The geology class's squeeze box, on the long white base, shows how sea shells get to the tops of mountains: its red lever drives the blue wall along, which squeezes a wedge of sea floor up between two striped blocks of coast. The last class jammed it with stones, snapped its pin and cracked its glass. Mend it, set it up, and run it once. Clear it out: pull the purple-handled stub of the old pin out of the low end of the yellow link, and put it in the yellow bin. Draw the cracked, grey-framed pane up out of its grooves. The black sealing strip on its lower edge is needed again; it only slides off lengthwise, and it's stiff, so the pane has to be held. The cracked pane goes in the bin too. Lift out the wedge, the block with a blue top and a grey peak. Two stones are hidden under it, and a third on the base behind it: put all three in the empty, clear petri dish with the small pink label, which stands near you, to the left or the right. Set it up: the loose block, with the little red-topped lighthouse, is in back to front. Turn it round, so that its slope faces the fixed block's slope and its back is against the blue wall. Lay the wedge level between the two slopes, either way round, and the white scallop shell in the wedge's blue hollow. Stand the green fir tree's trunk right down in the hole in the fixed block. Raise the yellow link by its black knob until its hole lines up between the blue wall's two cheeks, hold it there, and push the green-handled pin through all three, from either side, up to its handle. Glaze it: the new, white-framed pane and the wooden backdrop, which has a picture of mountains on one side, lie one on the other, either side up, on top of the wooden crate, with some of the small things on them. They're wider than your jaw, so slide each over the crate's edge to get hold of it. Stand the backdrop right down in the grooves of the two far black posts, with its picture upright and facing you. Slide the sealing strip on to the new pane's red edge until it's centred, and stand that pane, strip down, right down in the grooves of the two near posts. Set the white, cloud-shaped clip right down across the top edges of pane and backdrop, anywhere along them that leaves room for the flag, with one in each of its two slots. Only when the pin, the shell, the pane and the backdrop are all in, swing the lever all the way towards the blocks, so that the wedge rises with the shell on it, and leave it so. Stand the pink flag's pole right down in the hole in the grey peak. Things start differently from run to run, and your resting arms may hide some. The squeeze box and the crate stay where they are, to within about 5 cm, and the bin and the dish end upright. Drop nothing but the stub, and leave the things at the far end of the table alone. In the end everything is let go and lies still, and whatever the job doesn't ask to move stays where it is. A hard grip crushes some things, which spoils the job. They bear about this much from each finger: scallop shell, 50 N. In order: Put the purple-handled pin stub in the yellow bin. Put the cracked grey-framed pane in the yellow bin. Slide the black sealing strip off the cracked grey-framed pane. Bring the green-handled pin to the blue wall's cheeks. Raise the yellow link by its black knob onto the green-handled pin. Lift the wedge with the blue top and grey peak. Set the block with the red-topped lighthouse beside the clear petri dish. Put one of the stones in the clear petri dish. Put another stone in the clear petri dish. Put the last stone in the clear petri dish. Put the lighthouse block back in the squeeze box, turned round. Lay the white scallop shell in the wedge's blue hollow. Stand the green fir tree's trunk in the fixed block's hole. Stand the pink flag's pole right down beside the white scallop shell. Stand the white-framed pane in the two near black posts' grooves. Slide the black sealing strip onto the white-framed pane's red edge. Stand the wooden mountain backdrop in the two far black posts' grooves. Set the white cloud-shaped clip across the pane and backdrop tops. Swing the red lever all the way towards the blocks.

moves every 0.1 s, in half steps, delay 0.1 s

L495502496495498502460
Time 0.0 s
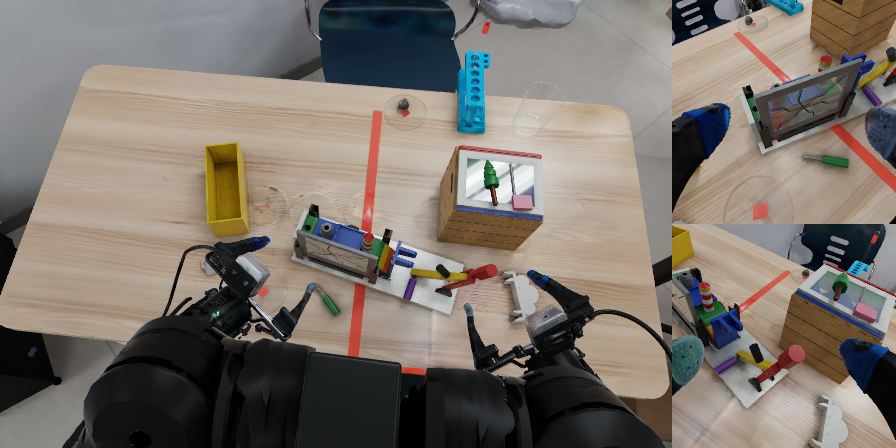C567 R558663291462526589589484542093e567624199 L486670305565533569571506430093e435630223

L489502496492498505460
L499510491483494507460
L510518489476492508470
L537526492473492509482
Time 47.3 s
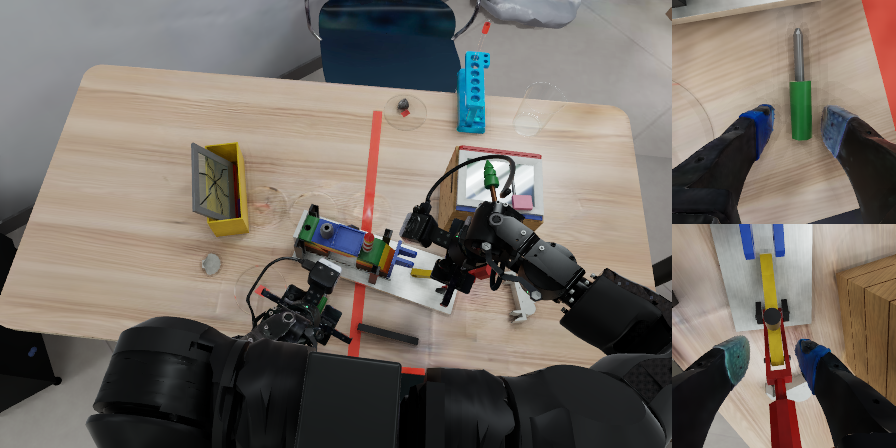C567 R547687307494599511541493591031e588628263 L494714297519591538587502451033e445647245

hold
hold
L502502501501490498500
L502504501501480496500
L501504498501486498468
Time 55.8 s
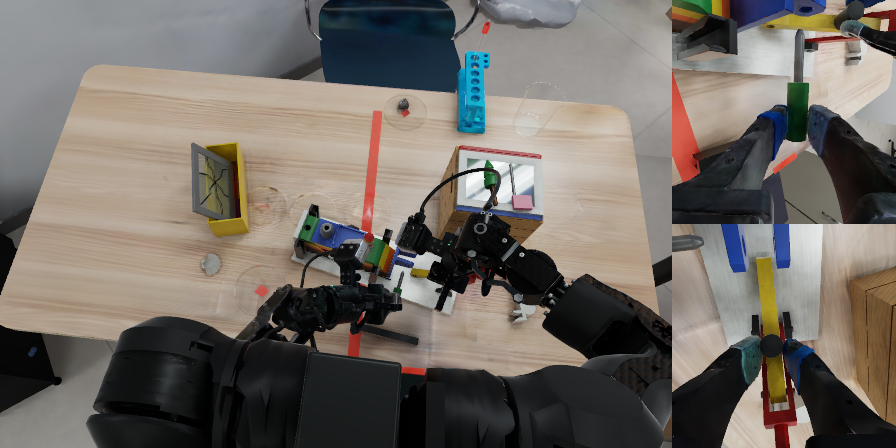C567 R547697307495599510541493591014e585632263 L527696296574564522568430476014e456651243

R501472504502502513500
R506470506502502513500
R511470506500502513500
R511474506501502509500
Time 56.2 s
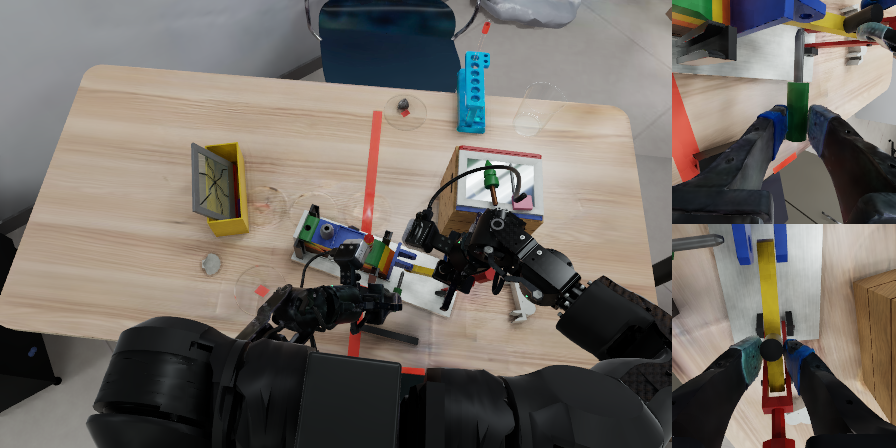C567 R547694306486599508542499591014e587630261 L527696296574564522568430476014e456651243

R508480507
R507486509
R505490508
R505492508
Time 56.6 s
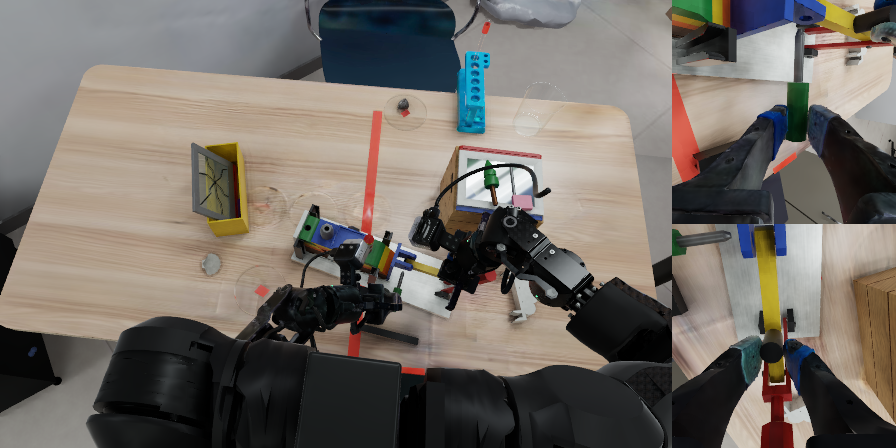C567 R547692306483598507543501590014e589628260 L527696296574564522568430476014e456651243

R505492510
R505492508
R505492508
R505494508
R503494510
R503496510
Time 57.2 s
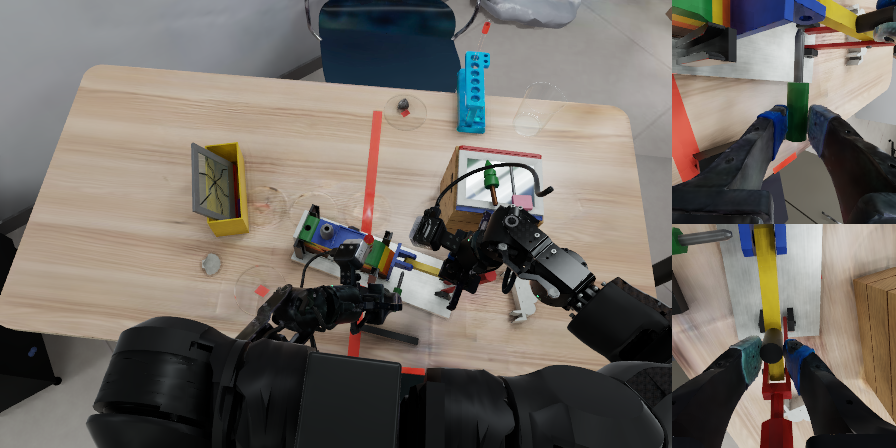C567 R547691306483598507542501591014e589628260 L527696296574564522568430476014e456651243

R502496507
R501498504
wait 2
L502500501498504499490
L506498500496510501490
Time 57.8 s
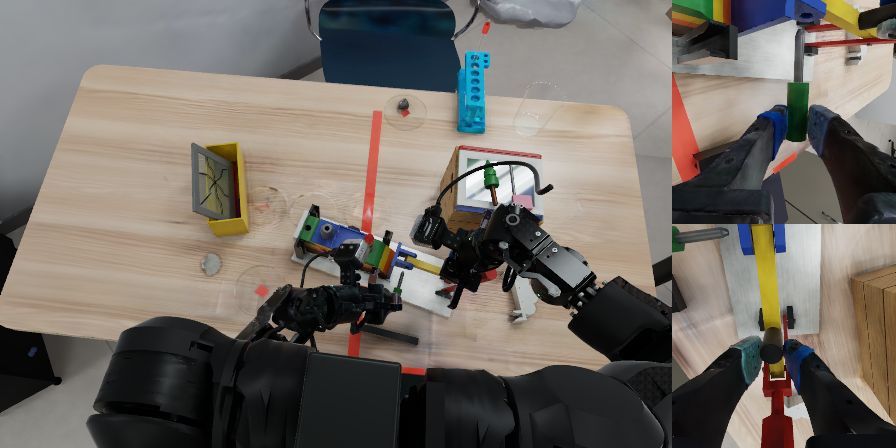C567 R548691306483598507542501591014e589628260 L527696296574564521567430476014e456651243

L506498502497508501490
hold
L501504496
L499504496
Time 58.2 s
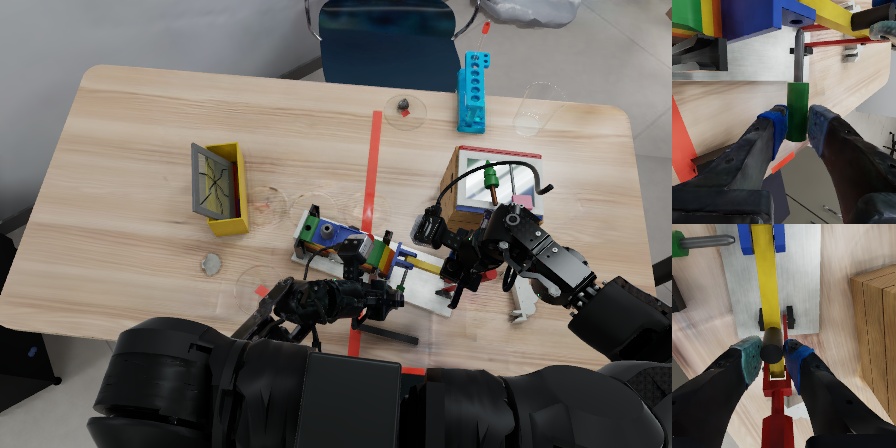C567 R548691306483598507542500591014e589628260 L528695296574564518567430474014e456652245

L499502497
hold
hold
hold
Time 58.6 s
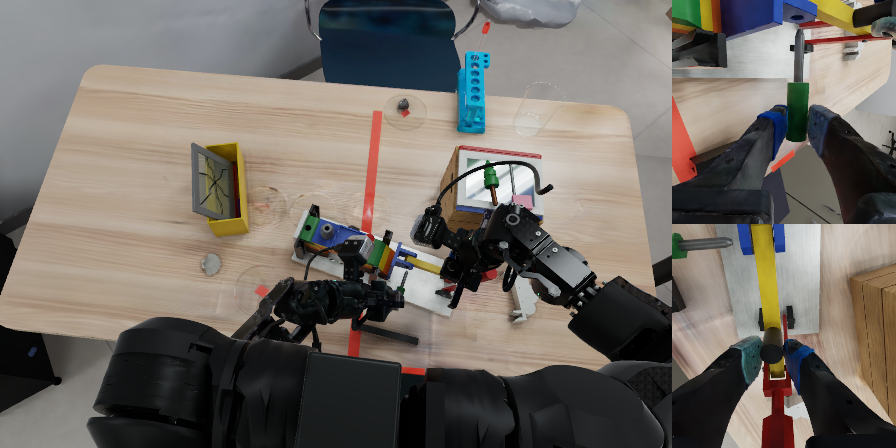C567 R548691306483598507542500591014e589628260 L528696296574564518567430474014e457652245

L499502504502498501490
L499502508
L500502511503498499490
L503500514
L505500515
L507498517
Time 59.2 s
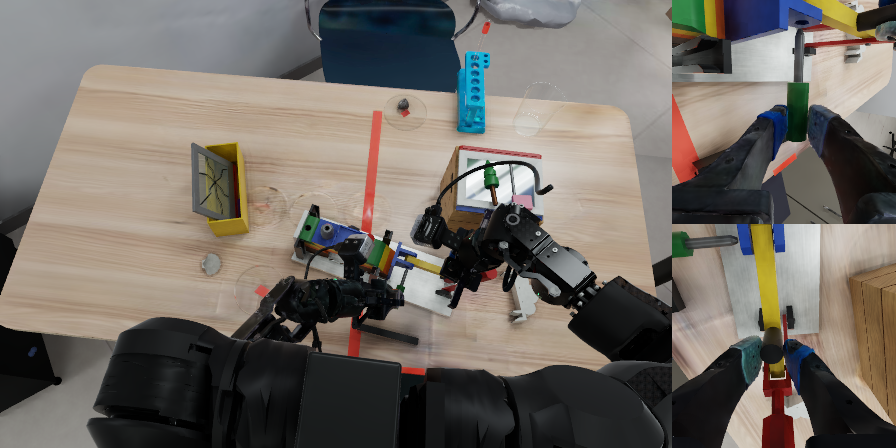C567 R548691306483598507542500591014e589628260 L529696297574564518567430474014e457652246

L505498517
L504500518
R498502495 L503500516
R498502495 L504500512
